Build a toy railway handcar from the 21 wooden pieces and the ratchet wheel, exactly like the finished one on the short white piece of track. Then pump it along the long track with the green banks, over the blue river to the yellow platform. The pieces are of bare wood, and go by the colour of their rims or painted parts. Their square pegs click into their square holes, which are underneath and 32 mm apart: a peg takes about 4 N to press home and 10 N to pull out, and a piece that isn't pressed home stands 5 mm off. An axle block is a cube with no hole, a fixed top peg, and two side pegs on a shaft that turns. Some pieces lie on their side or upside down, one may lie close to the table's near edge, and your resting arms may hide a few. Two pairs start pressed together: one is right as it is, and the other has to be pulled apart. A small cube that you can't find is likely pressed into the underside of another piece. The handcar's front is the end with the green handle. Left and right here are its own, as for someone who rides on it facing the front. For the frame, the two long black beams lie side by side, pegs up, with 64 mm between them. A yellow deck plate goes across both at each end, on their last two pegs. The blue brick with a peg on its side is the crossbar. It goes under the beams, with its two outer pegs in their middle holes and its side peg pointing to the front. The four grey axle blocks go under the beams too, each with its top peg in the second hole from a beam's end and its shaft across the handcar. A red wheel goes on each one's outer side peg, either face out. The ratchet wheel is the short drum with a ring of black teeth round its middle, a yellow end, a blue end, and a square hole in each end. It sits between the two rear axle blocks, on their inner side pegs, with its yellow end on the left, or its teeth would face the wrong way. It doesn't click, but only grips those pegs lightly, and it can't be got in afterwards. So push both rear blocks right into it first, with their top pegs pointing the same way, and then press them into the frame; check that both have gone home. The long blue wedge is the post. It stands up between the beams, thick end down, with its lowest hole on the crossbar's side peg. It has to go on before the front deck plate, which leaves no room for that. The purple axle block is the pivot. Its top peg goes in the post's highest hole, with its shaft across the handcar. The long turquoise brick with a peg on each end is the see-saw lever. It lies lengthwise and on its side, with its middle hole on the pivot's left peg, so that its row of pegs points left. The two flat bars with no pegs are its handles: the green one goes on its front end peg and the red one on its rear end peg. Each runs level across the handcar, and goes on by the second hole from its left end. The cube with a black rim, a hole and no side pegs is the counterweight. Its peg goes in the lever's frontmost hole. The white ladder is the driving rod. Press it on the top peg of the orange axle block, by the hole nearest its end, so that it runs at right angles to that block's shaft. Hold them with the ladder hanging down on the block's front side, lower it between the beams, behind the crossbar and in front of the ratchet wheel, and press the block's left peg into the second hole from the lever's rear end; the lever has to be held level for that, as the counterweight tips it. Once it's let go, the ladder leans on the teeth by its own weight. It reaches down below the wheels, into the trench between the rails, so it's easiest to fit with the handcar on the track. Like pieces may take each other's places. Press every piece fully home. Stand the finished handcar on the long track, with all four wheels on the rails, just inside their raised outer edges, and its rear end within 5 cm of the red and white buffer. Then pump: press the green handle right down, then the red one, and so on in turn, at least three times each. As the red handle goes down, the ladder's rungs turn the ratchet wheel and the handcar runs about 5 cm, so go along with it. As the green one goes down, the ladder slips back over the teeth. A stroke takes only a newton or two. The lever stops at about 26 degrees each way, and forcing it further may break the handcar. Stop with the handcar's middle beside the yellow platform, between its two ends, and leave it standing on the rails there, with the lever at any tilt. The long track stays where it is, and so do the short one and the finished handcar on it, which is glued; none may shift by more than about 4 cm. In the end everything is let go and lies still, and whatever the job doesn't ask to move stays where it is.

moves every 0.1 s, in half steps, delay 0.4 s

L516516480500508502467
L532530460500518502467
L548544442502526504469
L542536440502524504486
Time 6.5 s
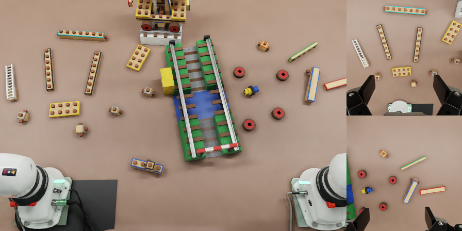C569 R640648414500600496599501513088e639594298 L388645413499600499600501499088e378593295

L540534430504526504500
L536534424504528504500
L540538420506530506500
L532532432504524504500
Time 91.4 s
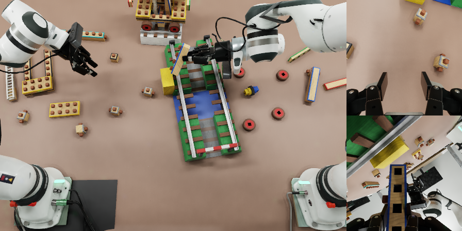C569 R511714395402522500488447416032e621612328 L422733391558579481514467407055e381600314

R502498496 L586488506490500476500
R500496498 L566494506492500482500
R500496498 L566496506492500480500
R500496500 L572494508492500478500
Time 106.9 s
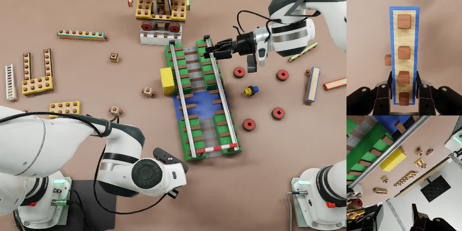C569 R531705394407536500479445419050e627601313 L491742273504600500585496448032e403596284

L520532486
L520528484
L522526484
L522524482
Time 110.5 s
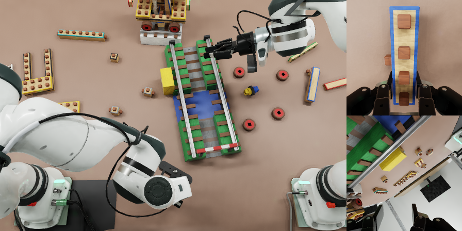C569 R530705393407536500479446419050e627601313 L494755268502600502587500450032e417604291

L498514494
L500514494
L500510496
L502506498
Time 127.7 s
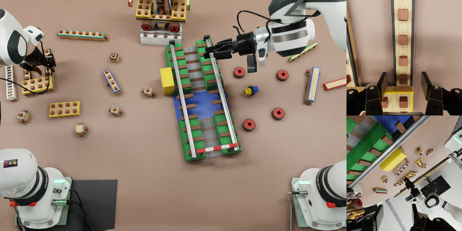C569 R530705393407536500479445419050e627601313 L358754401501600500597499523055e368604320

L498514500
L498512502
L498512502
L498508502
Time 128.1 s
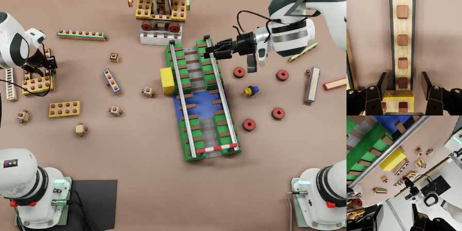C569 R530705393407536500479445419050e627601313 L358757401501600499597499523055e368605322

L498506500
hold
hold
hold
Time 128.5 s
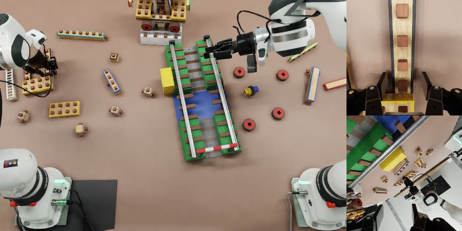C569 R530705393407536500479445419050e627601313 L358759401501600499597499523055e368606324

L498500500500500502460
L498500500500500502460
L498500500500500502460
L498500500500500502463
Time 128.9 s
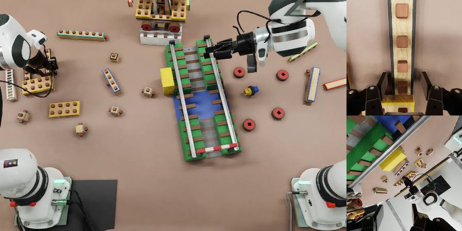C569 R530705393407536500479445419050e627601313 L358759401501600499597499523055e368606324

L498500500500500502468
L498500500500500502468
L498500500500500502468
hold
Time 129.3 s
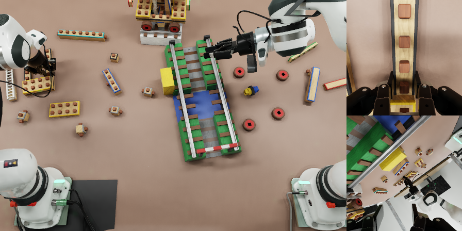C569 R530705393407536500479445419050e627601313 L358759401501600500597499523032e368606324

hold
hold
hold
hold
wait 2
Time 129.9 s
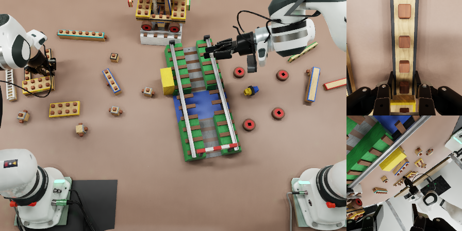C569 R530705393407536500479445419050e627601313 L358759401501600500597499523032e368606324

hold
L498484500
L498466500
L502446500500498500490
L506424498500496500490
L542416494498470500490
L576416492498446498490
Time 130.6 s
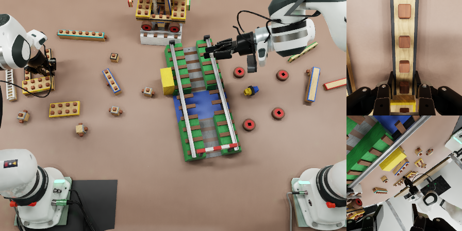C569 R530705393407536500479445419050e627601313 L358759401501600500597499523032e368606324

L610430490498426498490
L630444486498416498490
L634458482496410498490
L632464478496408498490
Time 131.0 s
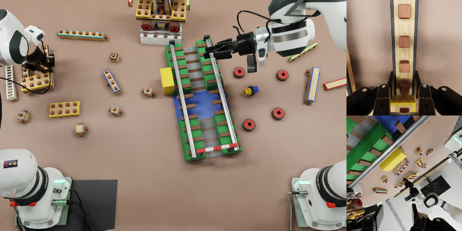C569 R530705393407536500479445419050e627601313 L359754403500600500595500530032e369605322

L626466478496406498490
L622464482498406498490
L620460486498406498490
L620458488496406498490
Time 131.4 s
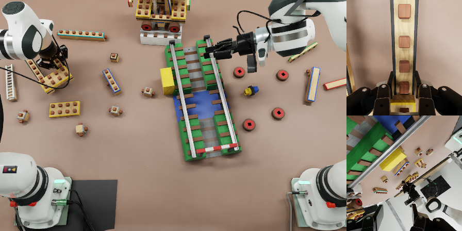C569 R530705393407536500479445419050e627601313 L378749405500600500575500567032e376602318

L620458490496404498490
L622458492496404498490
L618462494496408498490
L614466494496412498490
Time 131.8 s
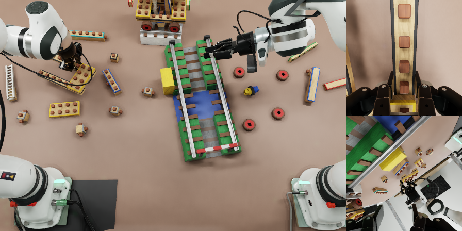C569 R530705393407536500479445419050e627601313 L397747404500600501535500594032e382602317

L604474496496420498490
L596482498496426498490
L568502498494446498490
L546518498494464496490
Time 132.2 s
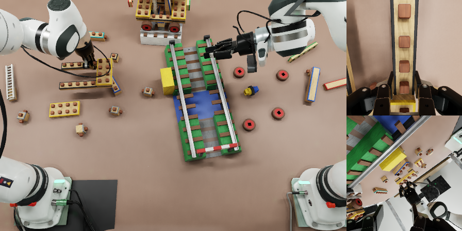C569 R530705393407536500479445419050e627601313 L415743404499600501488499599032e388602316

L522528498494480496490
L510530498494488496490
L508520500496492496490
L512506500496494496490
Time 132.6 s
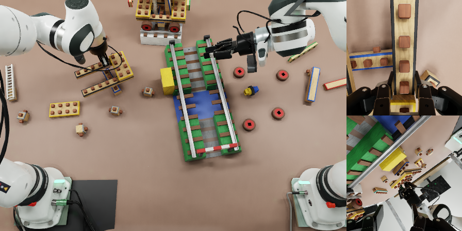C569 R530705393407536500479445419050e627601313 L429741403499600501456498590032e393603316

L514496500498494496490
L516490500498494494490
L514490498498496494490
L514490498498496494490
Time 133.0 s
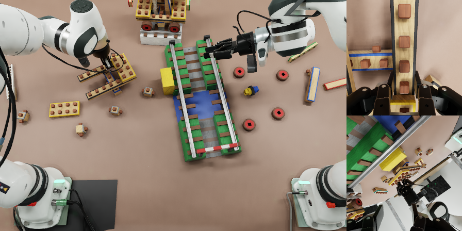C569 R530705393407536500479445419050e627601313 L429747403498600500451499587032e394605319

L512492496
L508492496
L506494494
L502494494
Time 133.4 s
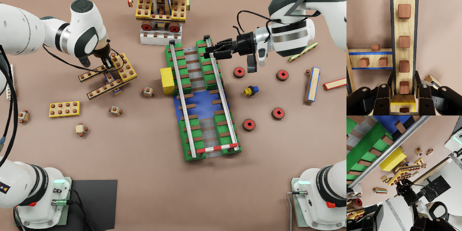C569 R530705393407536500479445419050e627601313 L429747404499600499450500587032e395605320

L500496494
L498496494
L498496496
L498496496
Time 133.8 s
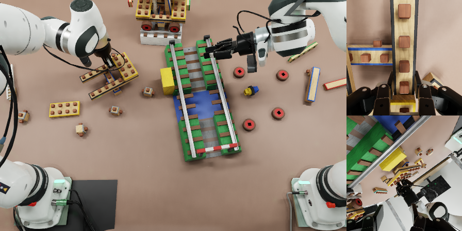C569 R530705393407536500479445419050e627601313 L431746404500600499449501586032e395605319

L498494498
L498494498
L498496498
L498498500
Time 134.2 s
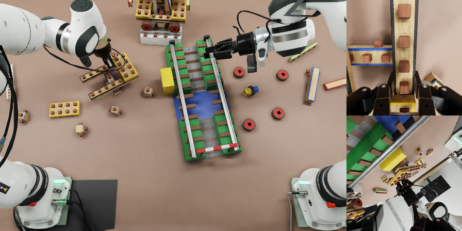C569 R530705393407536500479445419050e627601313 L431746403500600499449501586032e395605319

hold
hold
hold
hold
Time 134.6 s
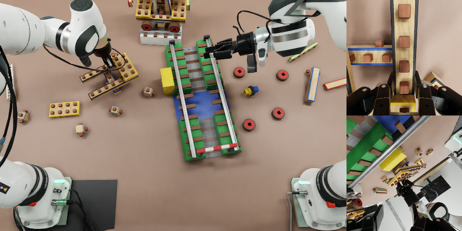C569 R530705393407536500479445419050e627601313 L431746403500600499450501586032e395605319

hold
hold
L500506500500500502490
L502510500502498504490
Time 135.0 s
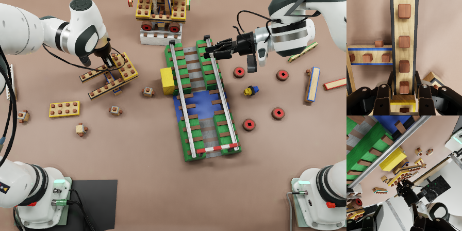C569 R530705393407536500479445419050e627601313 L431746403501600499449501586032e394605319

L502514502
L502518502
L502518502
L502520502
L502520504
L502520506
L504520506
L504522508
L504522508
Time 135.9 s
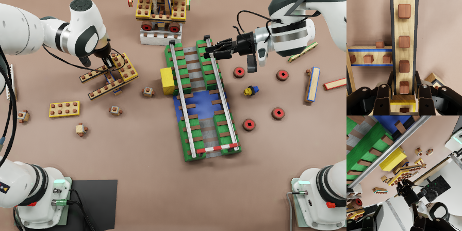C569 R530705393407536500479445419050e627601313 L431746403500600498449502586032e394605319

L504522508
L504524510
L504524510
L504524508
L502520508
L502516510
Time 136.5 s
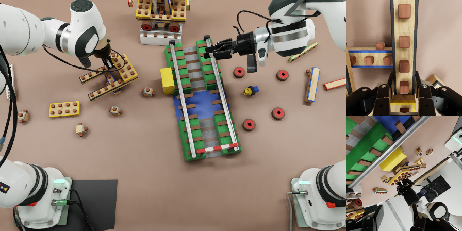C569 R530705393407536500479445419050e627601313 L431747402500600498449502586032e395605319

L502512510
L502510510
L502512510
L502510510
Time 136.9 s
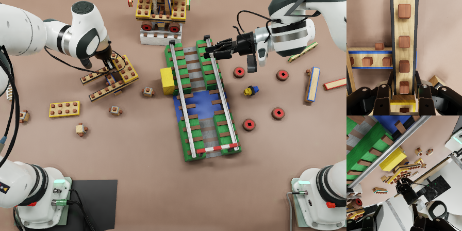C569 R530705393407536500479445419050e627601313 L431749402500600498449502586032e395606320

L500510510
L500510508
L498510506
L498510506
L498510506
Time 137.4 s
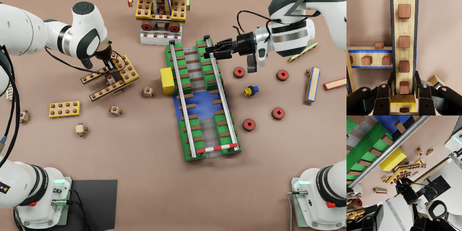C569 R530705393407536500479445419050e627601313 L431749403500600499449501586032e395606320

L498510506
L498510506
L498510506
L498510506
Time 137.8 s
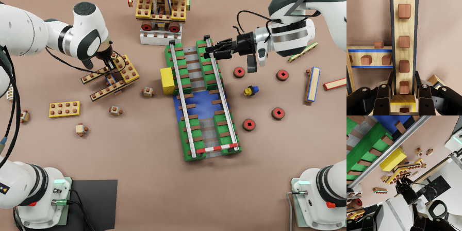C569 R530705393407536500479445419050e627601313 L431749403499600499449500586032e396606320

L498510506
L498510506
L498506510
L496500514500500498490
L496500514
L496500514
L498502510
L498500506
L500498504
L500494504
L500494500
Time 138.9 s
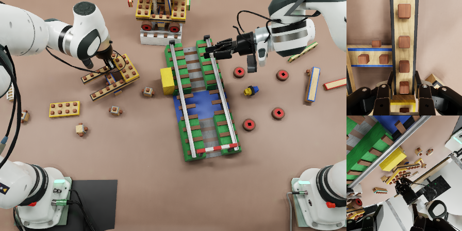C569 R530705393407536500479445419050e627601313 L431749404499600500448499586032e396606321

L500496498
L502496498
L502496498
L502496498
